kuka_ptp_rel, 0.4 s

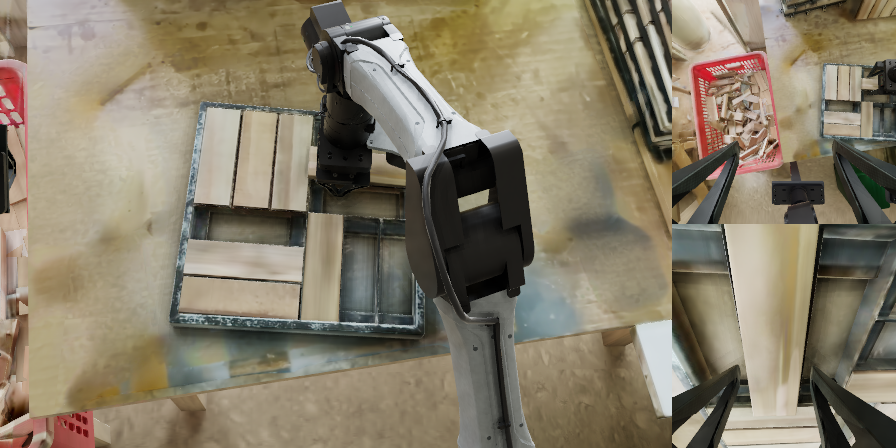R joints 18 138 114 -68 0 113, 433 -85 20, -3 -1 -100, -100 8 3, 74. L joints 13 76 99 -85 5 12, 271 275 321, 47 1 -88, 0 -100 -1, 98. Camera -2 4 852, 38 -9 -92, -3 -100 8

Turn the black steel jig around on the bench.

R: PTP_REL {A1 0.04, A2 -0.08, A3 -0.16, A4 0.13, A5 -0.08, A6 0.03}
R: GRIP(69.7)
